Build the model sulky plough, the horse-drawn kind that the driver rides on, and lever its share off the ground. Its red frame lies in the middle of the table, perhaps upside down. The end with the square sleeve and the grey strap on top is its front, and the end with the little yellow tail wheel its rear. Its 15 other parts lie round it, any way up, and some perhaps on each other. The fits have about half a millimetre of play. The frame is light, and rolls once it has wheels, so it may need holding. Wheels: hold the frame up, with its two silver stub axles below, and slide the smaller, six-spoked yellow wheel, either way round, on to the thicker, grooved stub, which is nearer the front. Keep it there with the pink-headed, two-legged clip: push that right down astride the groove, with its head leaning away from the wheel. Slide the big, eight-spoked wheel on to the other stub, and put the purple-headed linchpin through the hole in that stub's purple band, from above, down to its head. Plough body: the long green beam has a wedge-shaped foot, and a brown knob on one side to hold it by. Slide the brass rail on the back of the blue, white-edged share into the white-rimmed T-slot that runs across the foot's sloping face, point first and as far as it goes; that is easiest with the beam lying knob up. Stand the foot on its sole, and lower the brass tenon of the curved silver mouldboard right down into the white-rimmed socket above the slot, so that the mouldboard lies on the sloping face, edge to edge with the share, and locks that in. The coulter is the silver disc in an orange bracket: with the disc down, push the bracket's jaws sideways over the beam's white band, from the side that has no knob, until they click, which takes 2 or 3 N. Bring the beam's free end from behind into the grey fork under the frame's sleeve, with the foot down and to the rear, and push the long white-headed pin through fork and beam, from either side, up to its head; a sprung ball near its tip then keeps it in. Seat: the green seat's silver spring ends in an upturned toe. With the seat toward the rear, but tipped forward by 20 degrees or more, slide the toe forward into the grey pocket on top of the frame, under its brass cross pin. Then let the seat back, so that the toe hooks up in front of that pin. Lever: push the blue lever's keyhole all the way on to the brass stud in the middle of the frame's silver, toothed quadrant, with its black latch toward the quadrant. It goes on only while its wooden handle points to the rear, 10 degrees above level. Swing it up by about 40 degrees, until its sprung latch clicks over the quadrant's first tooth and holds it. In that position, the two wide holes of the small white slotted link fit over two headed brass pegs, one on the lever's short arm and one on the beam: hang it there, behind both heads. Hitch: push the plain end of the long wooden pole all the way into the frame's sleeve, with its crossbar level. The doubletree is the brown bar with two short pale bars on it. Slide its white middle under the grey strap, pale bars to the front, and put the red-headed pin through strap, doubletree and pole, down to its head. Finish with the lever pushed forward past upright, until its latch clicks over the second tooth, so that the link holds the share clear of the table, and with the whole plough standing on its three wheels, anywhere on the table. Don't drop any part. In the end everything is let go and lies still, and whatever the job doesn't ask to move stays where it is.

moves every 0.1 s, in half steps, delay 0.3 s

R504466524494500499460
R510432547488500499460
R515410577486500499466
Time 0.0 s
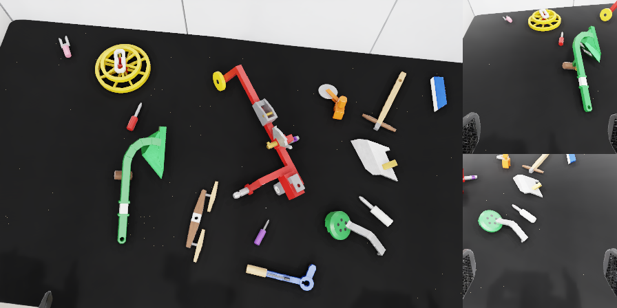C569 R568657250507551586600498493100 L420655265510549587599507485100

R519404595488500497486
R521424596490500497500
R523440590492500497500
R520452586494500499500
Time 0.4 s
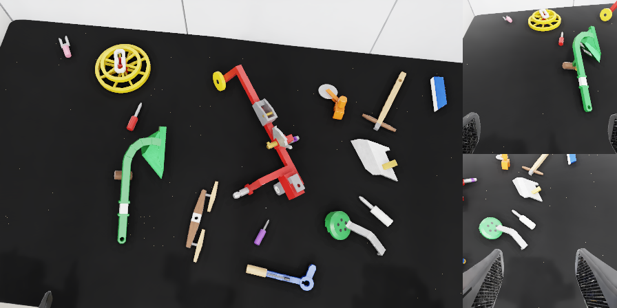C569 R569650256506557582600498494055 L420655265510549587599507485100

R520462586494502499500
R522470588494502499500
R525474590494502499500
R527480590494500499500
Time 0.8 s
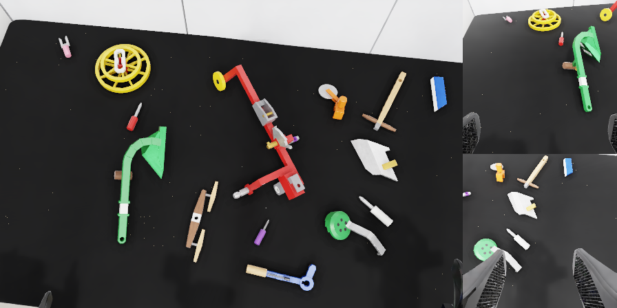C569 R573639272507564576600496494051 L420655265510549587599507485100

R527486592494500499500
R527490592494500499500
R527498592496502498500
R529504592496502498500
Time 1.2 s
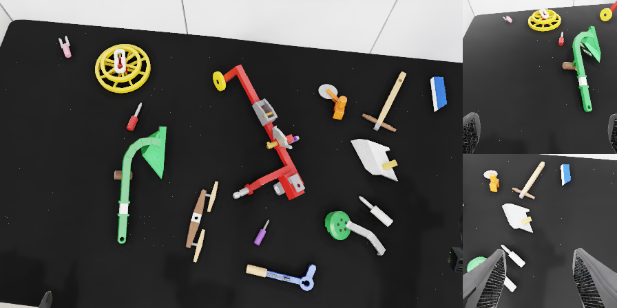C569 R576636286507569572600496494051 L420655265510549587599507485100

R530506590496502498500
R530514590494500499500
R532516587496500498500
R532520587496500498500
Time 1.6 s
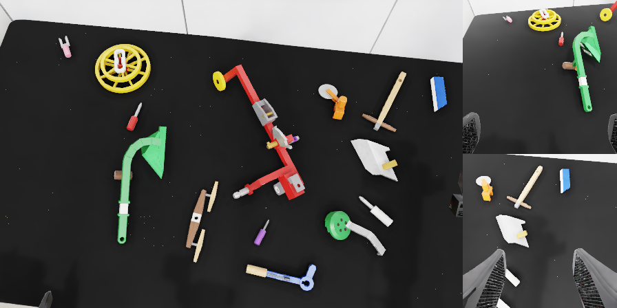C569 R579638300507573568600496494051 L420655265510549587599507485100

R530526586496502500500
R530530584496502500500
R530532582496500500500
R531536577498500500500
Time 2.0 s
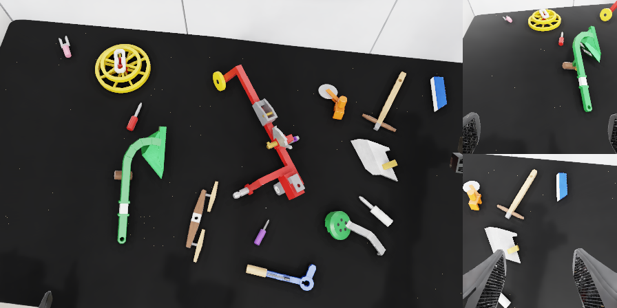C569 R584643314507577564600495494051 L420655265510549587599507485100

R531540575498500498500
R531542573498502498500
R531546571498502500500
R533550569496502498500
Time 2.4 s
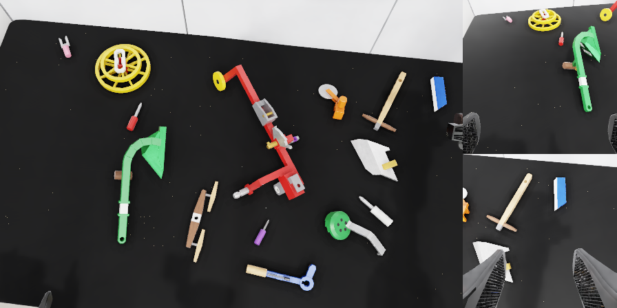C569 R587649325507579560600496494051 L420655265510549587599507485100

R532552567496500498500
R532554565
R532558561498500498500
R532558559498502500500
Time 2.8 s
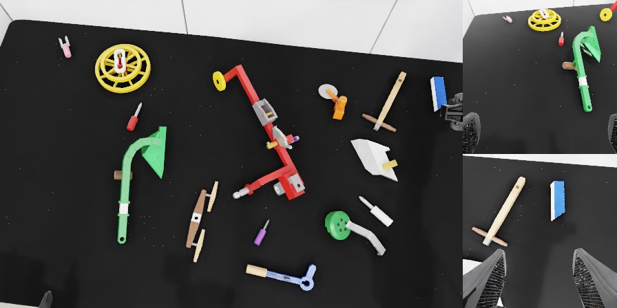C569 R592660337506582556600496494051 L420655265510549587599507485100

R529562556498502500500
R529564554498500500500
R529560548498500500500
R521540536
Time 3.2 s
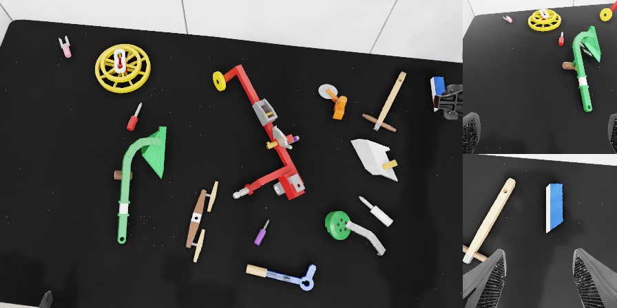C569 R596671346506585553600496494051 L420655265510549587599507485100

R519532530
R519526526502502498500
R518526524
R516524521500502500500
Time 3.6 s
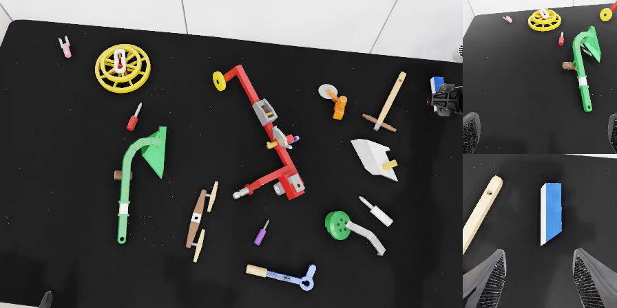C569 R598681351506586550600497495051 L420655265510549587599507485100

R516520519
R516514517
R513512515
R513510515
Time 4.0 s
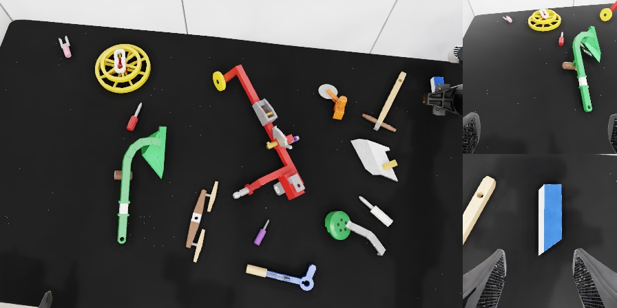C569 R600687354505587549600497494051 L420655265510549587599507485100

R513510515
R513508515502500498500
R511504513
R509498509
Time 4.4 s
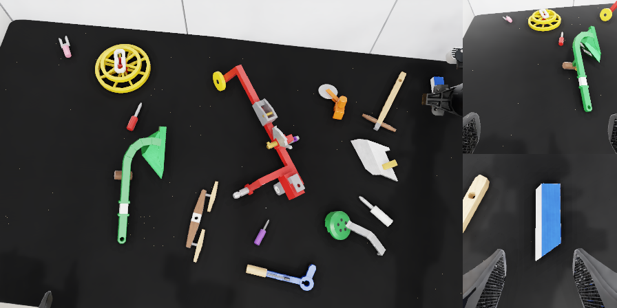C569 R600690355505588548600497494051 L420655265510549587599507485100

R509496505
R509496505
R509496505
R508498503
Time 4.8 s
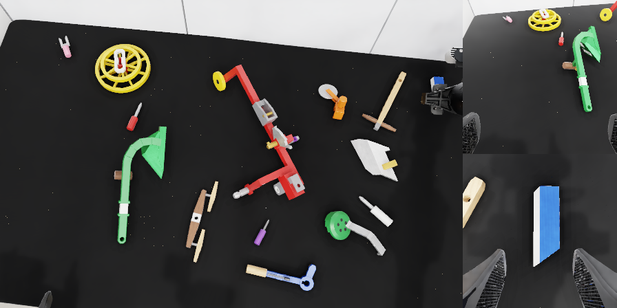C569 R601692357506587548600497494051 L420655265510549587599507485100

R506498501
R506500501
hold
hold
hold
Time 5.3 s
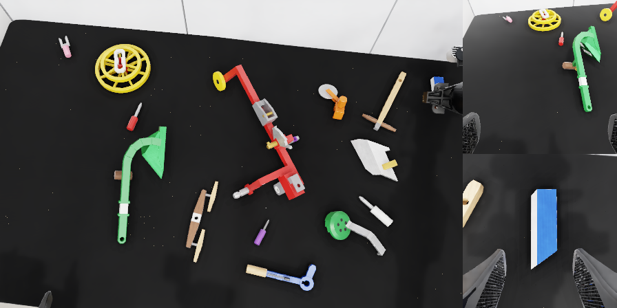C569 R602691357506587549600497494051 L420655265510549587599507485100

hold
R503516506
R505530512
R505536516
R505526514
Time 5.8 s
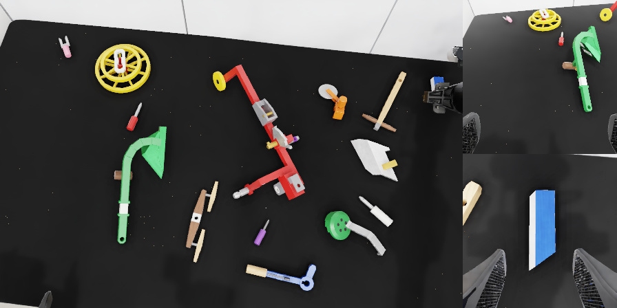C569 R602691357506587549600496494051 L420655265510549587599507485100

R503518514
R503512516
R503512516
R503512514
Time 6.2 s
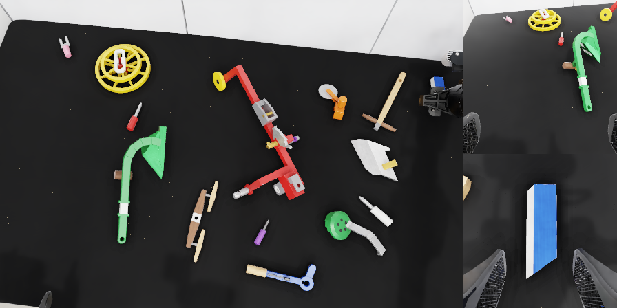C569 R603697358506588547600496494051 L420655265510549587599507485100

R501510514
R501510514
R501510514
R501506512
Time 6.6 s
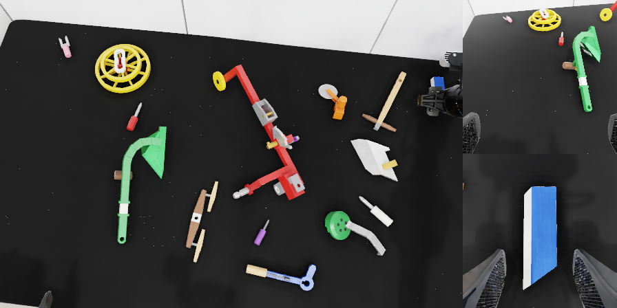C569 R603700360506588547600496494051 L420655265510549587599507485100

R501502510
R499500506
R498500504
R498500504
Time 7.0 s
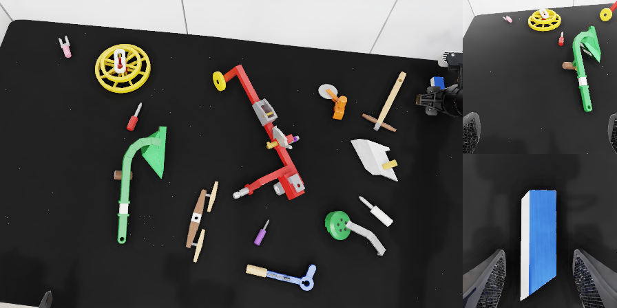C569 R604702361506588548600496494051 L420655265510549587599507485100

R498500504
hold
hold
R498500500502500500460
R498500500502500500460
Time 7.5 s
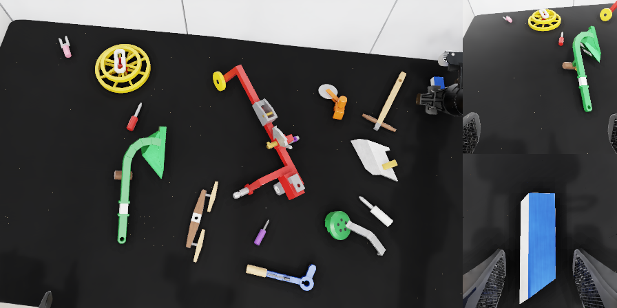C569 R604702362506587548600496494051 L420655265510549587599507485100

R498502498500500500464
R498502496500500500475
R498502496498500500475
R498502496498500500475
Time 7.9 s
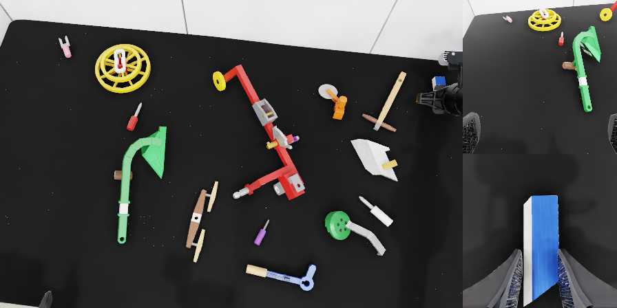C569 R604702362507587550600496494025 L420655265510549587599507485100

R498502496
R500502496
hold
hold
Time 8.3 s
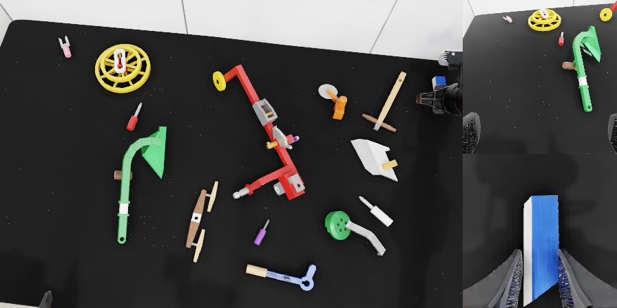C569 R604702362507586550600496494025 L420655265510549587599507485100

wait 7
R500482498 L509494507498508502460
R500462498 L517488512494514503460
R486442495505494493490 L526484520492520505460
R476426496515486487490 L530478523492524505460
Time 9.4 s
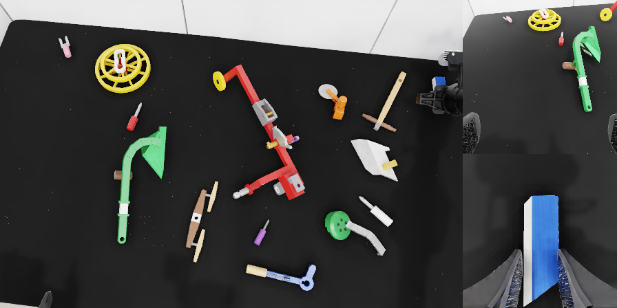C569 R604702362507587549600496494025 L420655265510549587599507484093

R459414494522476478490 L533476527494524503466
R449414491527470471490 L533474527494524503483
R464434499524476476490 L524480522498516500500
R463438495526476475490 L526480522498516500500
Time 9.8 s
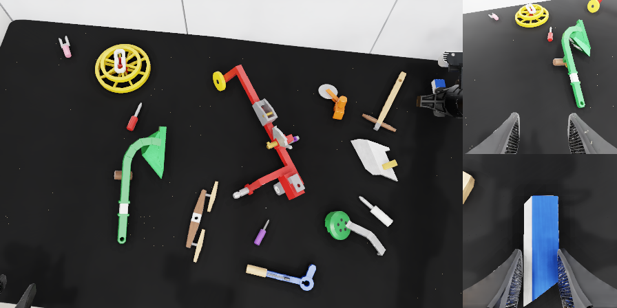C569 R601696358506588548600494498025 L423654267517554582596509475030

R457436486528474473490 L528480523496518502500
R465442489524478478490 L526482522498516502500
R459436492526476475490 L528482523498518500500
R457432488529472471490 L533482527496520500500
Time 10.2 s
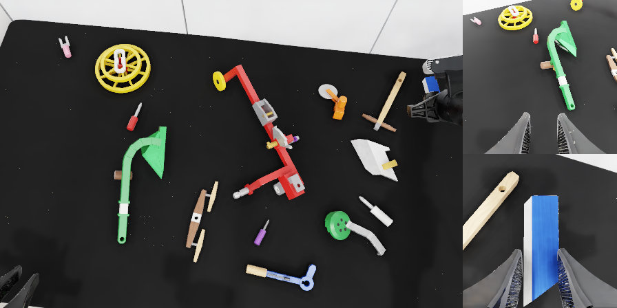C569 R593689354508583556598483511025 L427652270524557579593510465020

R446426483531468467490 L537480531494522501500
R440424484533466465490 L539480532496524502500
R436426482533464469490 L541482532496524502500
R430428478534462473490 L543484534496524500500
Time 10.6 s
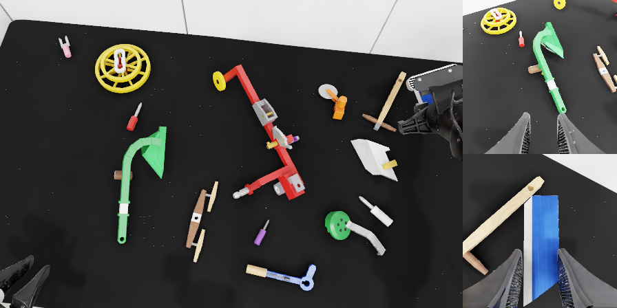C569 R587683349510577563594471520025 L430651272530560575590510457020

R449442491527472483490 L532488525498516500500
R441450493525470488490 L532488525498516500500
R429454491525466488490 L537490529496518500500
R437460494521472490490 L532490525498516498500
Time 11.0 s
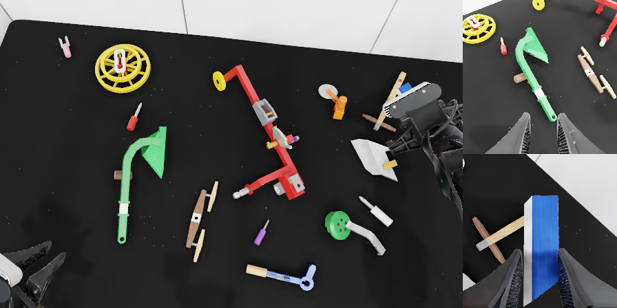C569 R578675343510567573581452534025 L436650276537563568583510445020

R435454492525470486490 L537492527498518498500
R432450486529468483490 L541492530496520500500
R436450480530464481490 L548494536496520500500
R453456486528478479490 L537494527498514500500
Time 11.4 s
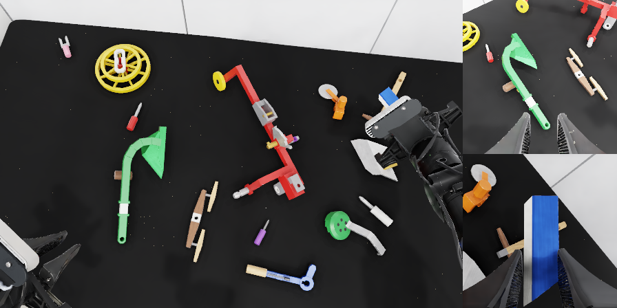C569 R569672339502561579571444542025 L441649279543566562577510437020

R460454484530484477490 L539494527498516498500
R458458480531484471490 L543498530496518500500
R453462474533480465490 L554502535496522500500
R449466473533474465490 L559506535496522500500
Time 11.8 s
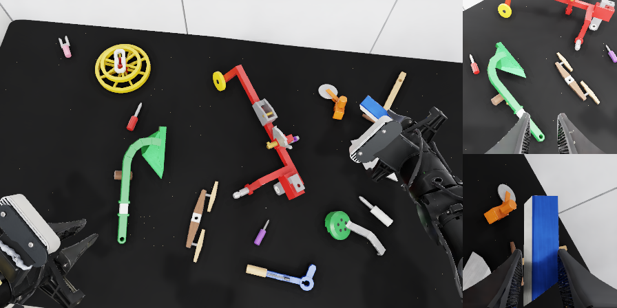C569 R560668334492554584556432548025 L447649283548568555570508429020

R445468473533472469490 L561506534496524500500
R439466472534468473490 L563510534496524500500
R433466468536466473490 L565512534496524500500
R431472470534464473490 L567518532496522498500
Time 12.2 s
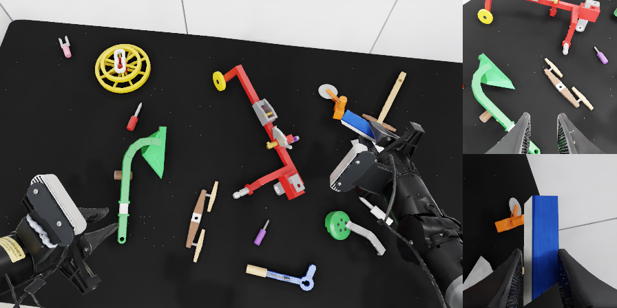C569 R552667328489546588536419546025 L454651288553571547561507421020

R429480472534464473490 L567520530494522499500
R429486472532466473490 L567524528496522500500
R429490471534466475490 L567524526496520500500
R431494466532466475490 L567528524496520500500
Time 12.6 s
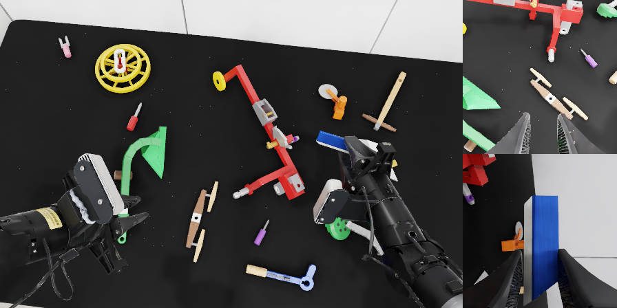C569 R541667321478538590513410541025 L464655292557574536549504413020

R430498464532464475490 L566530522496520498500
R427504467530464473490 L566532518496518498500
R425508469530464473490 L566534516496518500500
R431510470528468475490 L562532514496516500500
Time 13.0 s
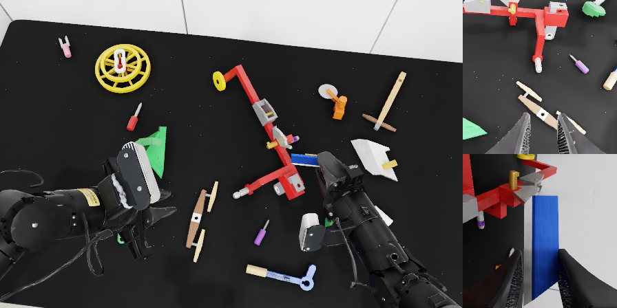C569 R532668316467531589494405531025 L472659295560575528539503408020

R439508474526472479490 L553530511498514500500
R448504479523476484490 L545526508498512498500
R465496489517484492490 L531514507500506498500
R471494491516486497490 L527512506500506498500
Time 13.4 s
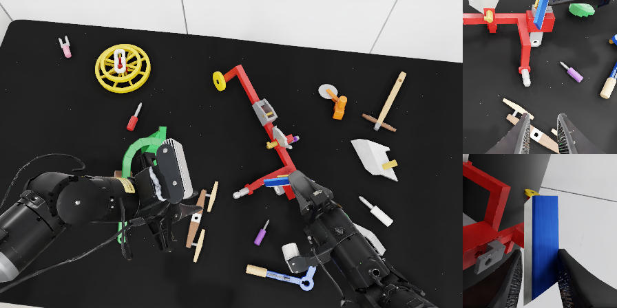C569 R520673309452527584471405515025 L483666298561577518528500404020

R473494490514488497490 L527510506
R473494490514488497490 L527512506498504498500
R475494492512488497490 L525512506498504498500
R477494492512490499490 L521510506
